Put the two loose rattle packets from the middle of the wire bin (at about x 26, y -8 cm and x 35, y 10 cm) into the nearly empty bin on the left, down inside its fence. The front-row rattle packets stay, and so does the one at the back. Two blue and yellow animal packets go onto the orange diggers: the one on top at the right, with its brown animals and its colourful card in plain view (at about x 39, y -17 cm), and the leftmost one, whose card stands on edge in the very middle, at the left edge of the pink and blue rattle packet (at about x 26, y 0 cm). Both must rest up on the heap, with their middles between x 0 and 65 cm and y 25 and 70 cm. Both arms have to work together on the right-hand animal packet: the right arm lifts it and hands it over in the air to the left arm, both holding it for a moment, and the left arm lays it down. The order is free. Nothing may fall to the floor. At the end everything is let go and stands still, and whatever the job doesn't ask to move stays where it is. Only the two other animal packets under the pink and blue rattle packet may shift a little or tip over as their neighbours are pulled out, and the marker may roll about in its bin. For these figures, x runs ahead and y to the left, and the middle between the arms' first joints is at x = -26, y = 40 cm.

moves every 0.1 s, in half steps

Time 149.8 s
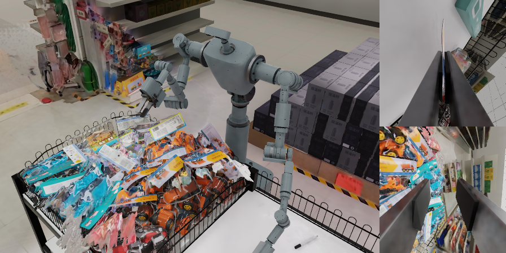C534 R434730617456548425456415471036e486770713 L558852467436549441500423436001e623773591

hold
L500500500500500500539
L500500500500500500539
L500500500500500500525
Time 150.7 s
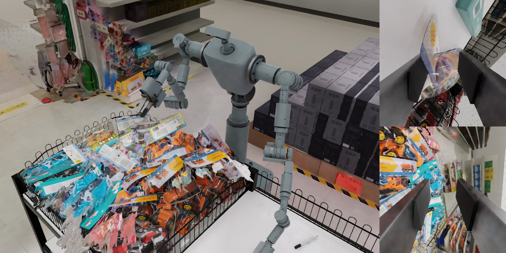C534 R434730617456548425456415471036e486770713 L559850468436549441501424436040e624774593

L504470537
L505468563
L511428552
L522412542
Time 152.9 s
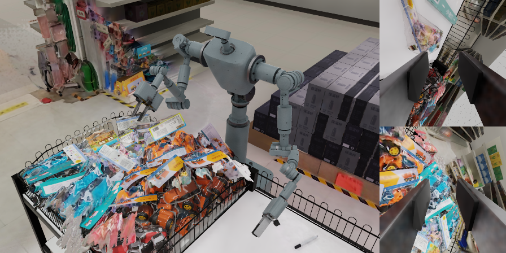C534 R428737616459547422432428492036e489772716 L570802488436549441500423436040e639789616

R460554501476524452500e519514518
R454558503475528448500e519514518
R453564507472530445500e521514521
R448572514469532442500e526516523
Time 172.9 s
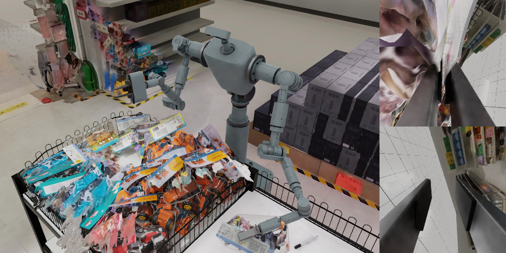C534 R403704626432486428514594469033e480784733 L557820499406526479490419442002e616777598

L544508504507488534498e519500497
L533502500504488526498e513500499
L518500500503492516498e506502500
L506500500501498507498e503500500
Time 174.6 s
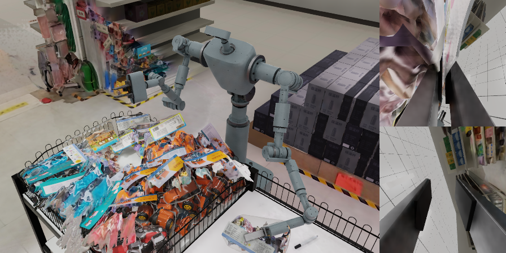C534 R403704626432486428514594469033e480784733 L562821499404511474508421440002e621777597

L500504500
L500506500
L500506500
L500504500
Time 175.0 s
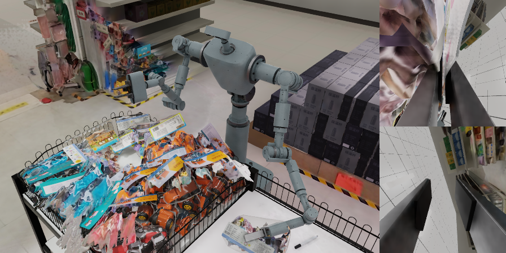C534 R403704626432486428514594469033e480784733 L562823499404511474507421440002e622777597

L500504500
L500506500e510504505
L500506500e512506505
L501506501
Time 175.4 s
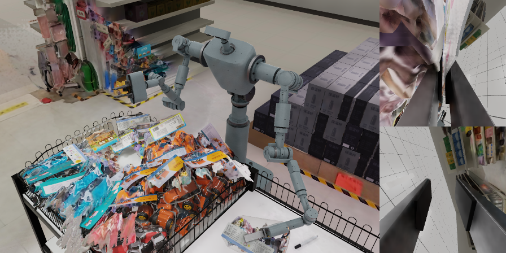C534 R403704626432486428514594469033e480784733 L562823499404510474508420440002e623777596

L501504501
L500504500
L500506500
L500506500
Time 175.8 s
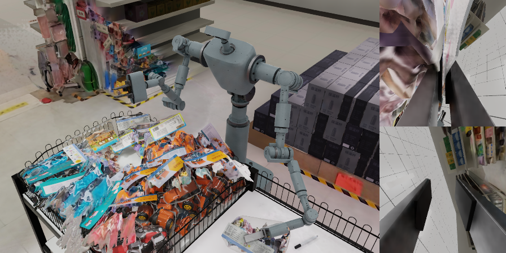C534 R403704626432486428514594469033e480784733 L562823499404510474508421439002e624776596

L500500500
L500500500
hold
hold
L500500500500500500538
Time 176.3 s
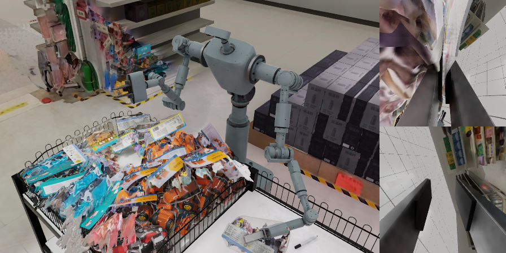C534 R403704626432486428514594469033e480784733 L562823498404510474508420440008e624776596

L500500500500500500538
L500502500501500501525
hold
hold
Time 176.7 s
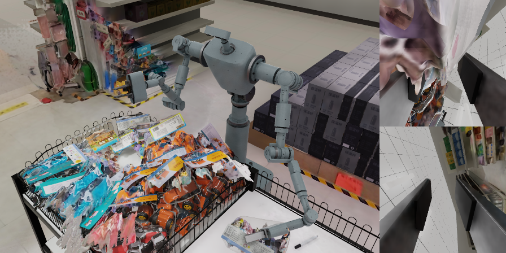C534 R403704626432486428514594469033e480784733 L562825499404510474508421439040e624777597

hold
hold
L521474532
L542450565
L532430554
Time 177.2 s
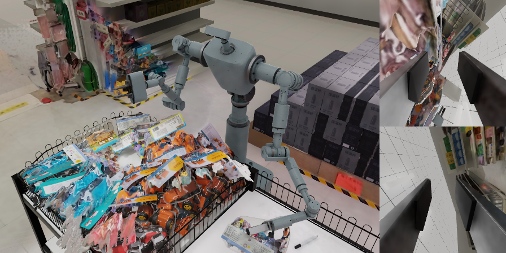C534 R403704626432486428514594469033e480784733 L567817506404510474508421439040e622783606

L518408527
L512396513
L509396513
L507440507
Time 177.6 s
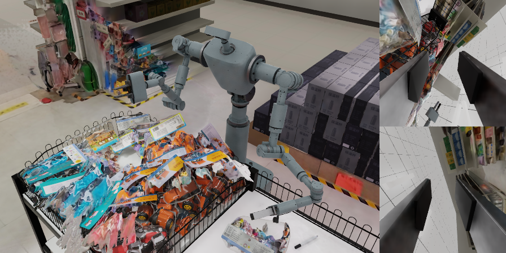C534 R403704626432486428514594469033e480784733 L570796509404510474508421439040e618785612

L501486501
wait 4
R497504500e501502501
R488522505507502502500e501504507
R478544514516502499500e499508514
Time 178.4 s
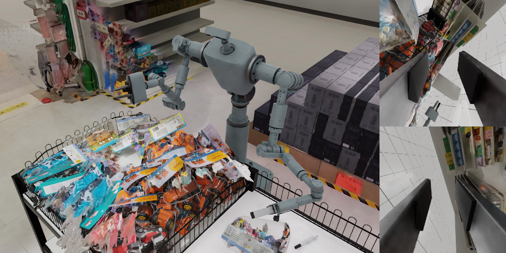C534 R402708627432488427513595473033e481785734 L570795509404510474508421440040e617785612

R469564522523502498500e496510522
R464578529527500500500e494514529
R463592536531498499500e495516537
R462602545535496501500e496518541
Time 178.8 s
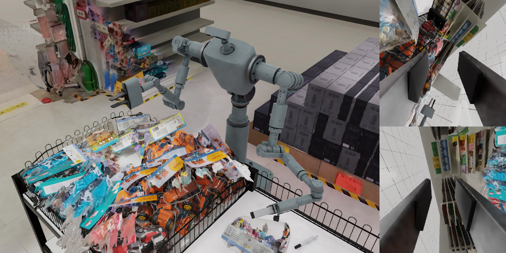C534 R395725633433505426513599494033e479788740 L570795509404510474508421440040e617785612

R464608553538494504500e496518547
R470612559540492502500e494518551
R477608564541488504500e493518552
R482602567539484505500e494516553
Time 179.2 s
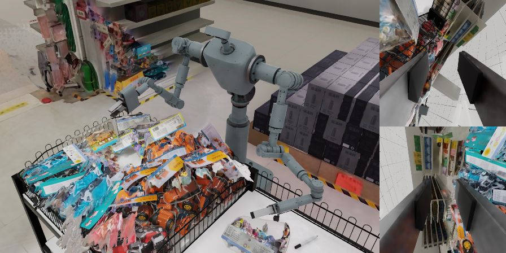C534 R389748645439525425509596525033e478791750 L570795509404510474508421440040e617785612

R489596572536482508500e497516556
R496588571535480509500e497514556
R503578570534478508500e494512553
R505566568529476509500e494508551
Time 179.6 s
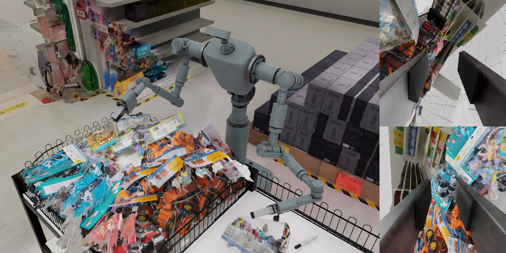C534 R389766660449541424496587549033e477794761 L570795509404510474508421440040e617785612

R508554563525476510500e497508551
R511546557522478510500e497506545
R510536550516482509500e499504538
R509526540512484508500e500504533
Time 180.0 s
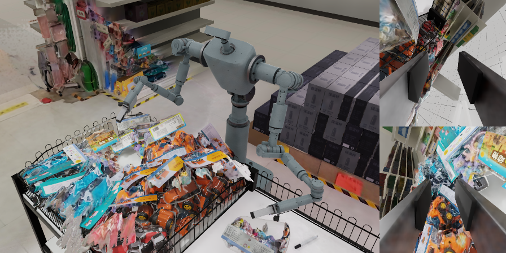C534 R391774670457548424483579559033e477795770 L570795509404510474508421440040e617785612

R508518530510488505500e499502523
R505510517505494503500e498500513
R503504506e500500506
hold
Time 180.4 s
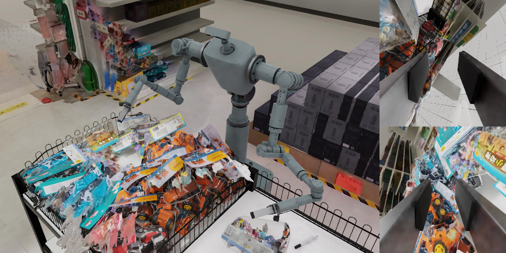C534 R392777674460550424477575562033e477795773 L570795509404510474508421440040e617785612

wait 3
R497508503501498499500e497500503
R494526508504492499500e494500505
R491550516509486498500e494500511
R489570526510480496500e491500514
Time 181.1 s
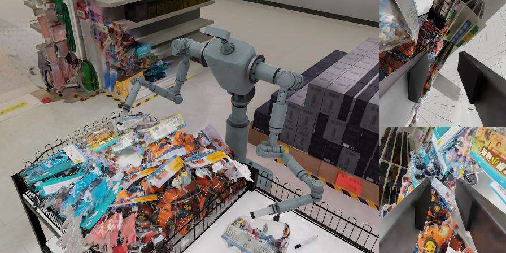C534 R391784676467554423472573563033e475795774 L570795509404510474508421440040e617785612

R487578533509474495500e489498518
R488580540504472496500e486498520
R488574546500472497500e489498523
R490566549497472497500e486498523
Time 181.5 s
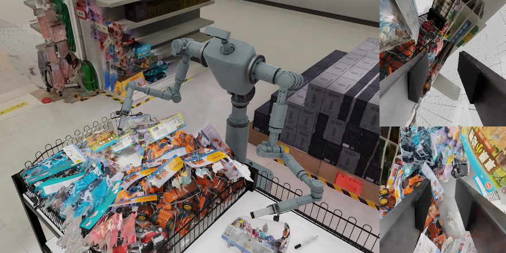C534 R389800684485557419460572557033e473795779 L570795509404510474508421440040e617785612

R490552549493474501500e486496520
R490540546489478502500e489498521
R491530541487484501500e490498519
R491518532489490502500e494498514
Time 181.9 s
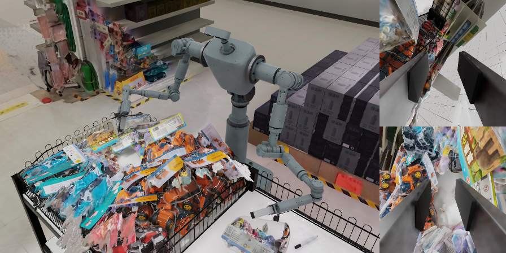C534 R388808693497550413451575545033e471794782 L570795509404510474508421440040e617785612

R493510519494494503500e495498507
R498504507e497500503
hold
hold
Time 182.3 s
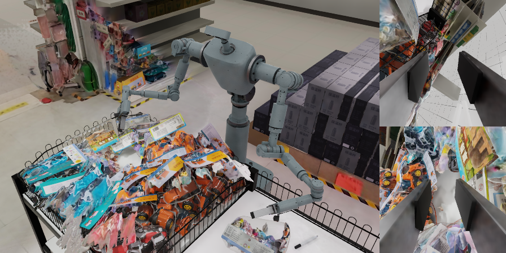C534 R387809695498548413450575543033e470794783 L570795509404510474508421440040e617785612

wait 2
R497510500
R493522501
R492528500
R493528498497500500500
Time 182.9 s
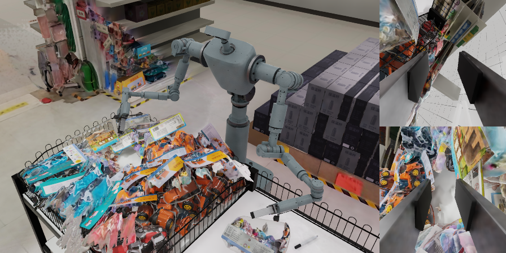C534 R386814695498548412449575542033e470794783 L570795509404510474508421440040e617785612

R493526498
R493526498
R494522500
R491516492
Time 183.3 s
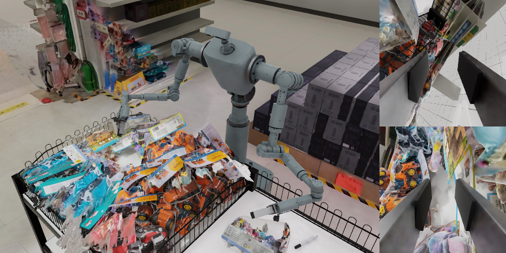C534 R385818695498548412450575542033e470794783 L570795509404510474508421440040e617785612

R484514485
R483510483
R484504482
R483498478
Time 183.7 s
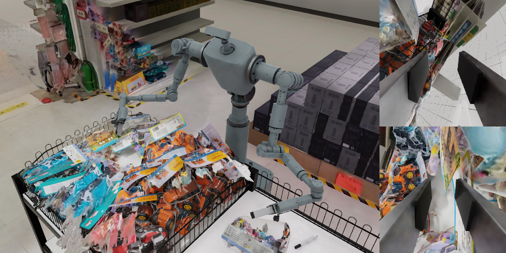C534 R381820691498547412450576542033e467794780 L570795509404510474508421440040e617785612

R481496476
R489496485
R491498487
R487498485
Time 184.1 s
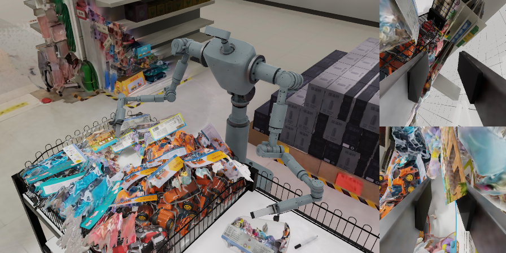C534 R378820688498547412450576542033e464793777 L570795509404510474508421440040e617785612

R491498490499500501467
R497498497499500501467
R501500499500500500484
hold
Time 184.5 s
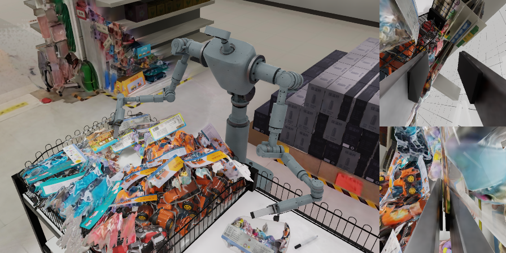C534 R378819686498546411449576541002e463793776 L570795509404510474508421440040e617785612

hold
hold
hold
R504482499486492496499
R507462499472484493499
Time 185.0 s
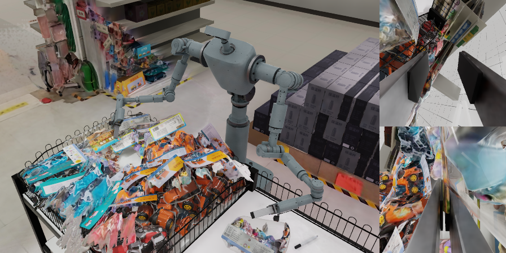C534 R378818687502541409450580535001e462792776 L570795509404510474508421440040e617785612

R506444497482490495499
R504430496494498500499
R506410495496498501499
R504394496496498498499
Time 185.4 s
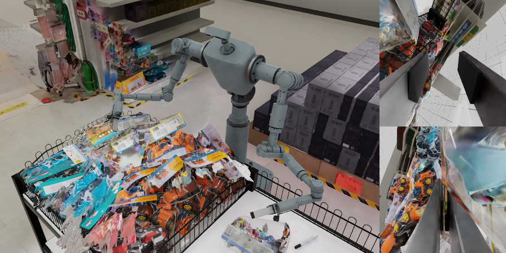C534 R379805687505536407454583530001e459791776 L570795509404510474508421440040e617785612

R505388493496498498500
R506388492494498500499
R511388488493498498499
R514388485492498500499
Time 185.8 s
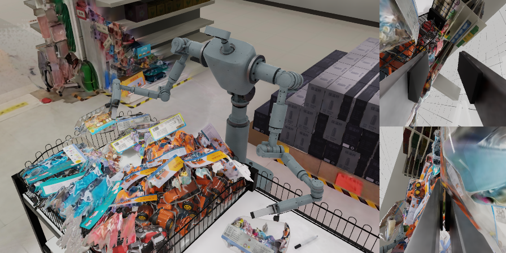C534 R380780685507533406459587527002e454789772 L570795509404510474508421440040e617785612

R518390481490500498499
R523390477489500497498
R540402461483506499498
R551416452482512500499
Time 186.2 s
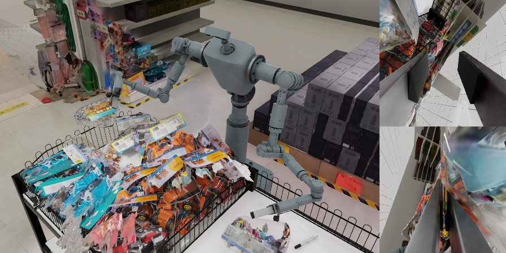C534 R387757678504522403462590519001e455788764 L570795509404510474508421440040e617785612

R565430444479514500499
R567434440479514500499
R571438439482510498500
R569436439483508499500
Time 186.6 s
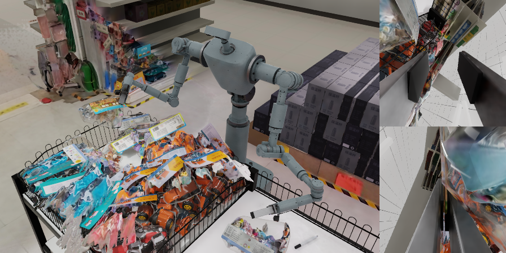C534 R400743666495508400465593509000e472791754 L570795509404510474508421440040e617785612

R567434440485504498500
R567432440486500496500
R564430440488500495500
R564430437488500495500
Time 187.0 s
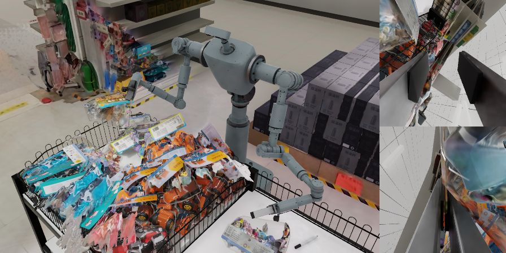C534 R414729654493499400469595501000e483789744 L570795509404510474508421440040e617785612

R563430436488500495500e525494480
R563432436488500495500e516498491
R564438437490498498500
R565436434489498497500
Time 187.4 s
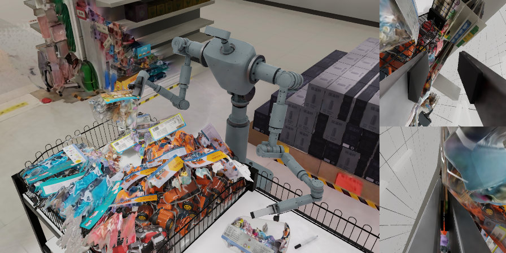C534 R426715640493491401473596493000e488787738 L570795509404510474508421440040e617785612

R563432433488500495500e513490475
R565434431489498494500e501492483
R565440431492498497500
R562438431492498497500
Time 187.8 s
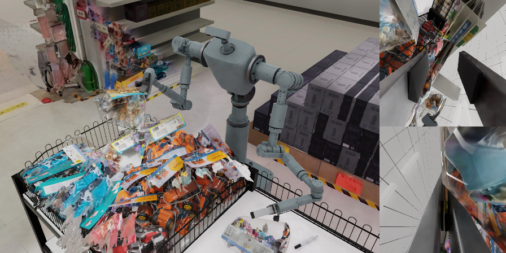C534 R439702626492484402477596486000e492783732 L570795509404510474508421440040e617785612

R565436431492498494500e503480465
R563438430492498494500e492482470
R539466460
R515488489
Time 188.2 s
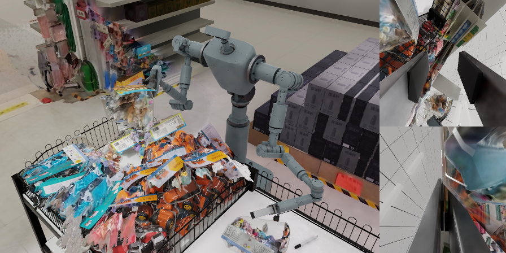C534 R449692615493479402481596481000e493780726 L570795509404510474508421440040e617785612

hold
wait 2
L494498500e499500499
L478498496502502496500e495498497
L454496490502502493500e491496492
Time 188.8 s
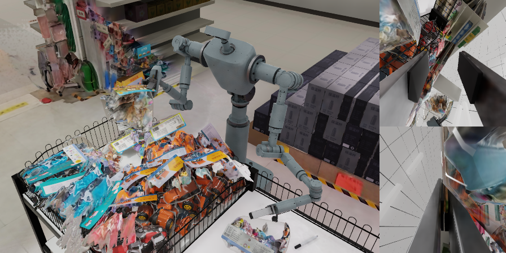C534 R449693615493480402480596481000e493780726 L567796509404512474506421439040e617785612

L430492485502504490500e484494491
L406488485501506489500e478490485
L389478484499506487500e473488484
L370468487497506484500e468484483
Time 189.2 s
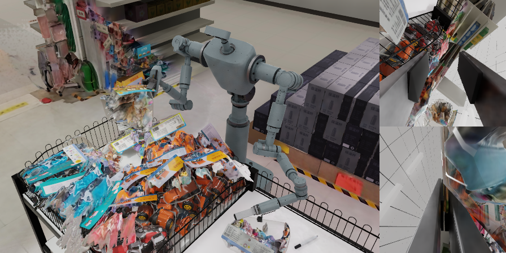C534 R449693615493480402480596481000e493780726 L546793505405522478497422438040e612783609

L355454490492506485500e463482480
L343440498488506487500e459480481
L332422508482506489500e454476479
L322404520479506492500e452474479
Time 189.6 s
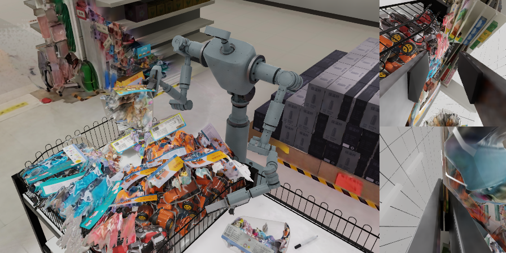C534 R449693615493480402480596481001e493780726 L513779505407528478487417446040e603779605

L317386535475506496500e449470479
L316368555470508500500e447468480
L319354576470508505500e449466482
L326342599468510510500e448464484
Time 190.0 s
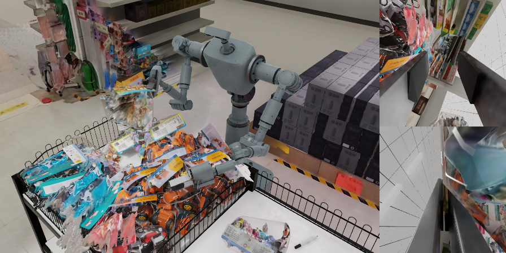C534 R449693615493480402480596481001e493780726 L475751517405522476487407465040e593772601

L337336621467512514500e448464487
L352334640466514517500e448464490
L371340656469516520500e452464492
L390348665470518521500e455466495
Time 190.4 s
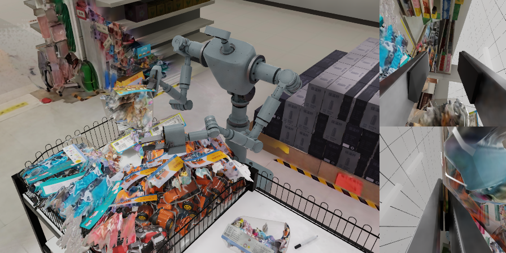C534 R449693615493480402480596481001e493780726 L445717546402504483498401489040e582765599

L411364668473518521500e459468496
L433382662478518520500e463470498
L452404647482516516500e470474500
L466424624485514513500e476478500
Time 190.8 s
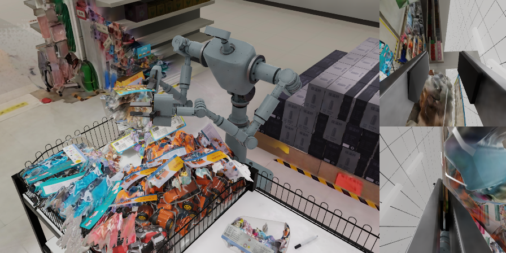C534 R449693615493480402480596481001e493780726 L433695575401490494510400502040e576759599

L478446592488512511500e483484499
L490470552494506505500e490492501
L498490518e497498500
L498498504
